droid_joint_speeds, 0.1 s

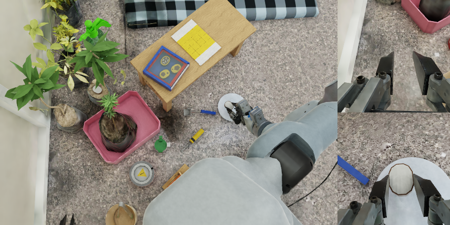R joints -74 20 -42 92 71 37 28, 218 -432 60, 70 -9 -71, -11 -99 1, 32. L joints 48 10 55 -119 -56 -19 -6, 271 314 250, 58 -41 -71, -58 -82 0, 23. Camera 96 18 1436, 19 -16 -97, -65 -76 0

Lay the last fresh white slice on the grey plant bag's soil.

[0.02, -0.02, 0.01, 0.15, -0.09, -0.10, 0.05, 0.81, 0.00, 0.00, 0.00, 0.00, 0.00, 0.00, 0.00, 0.77]
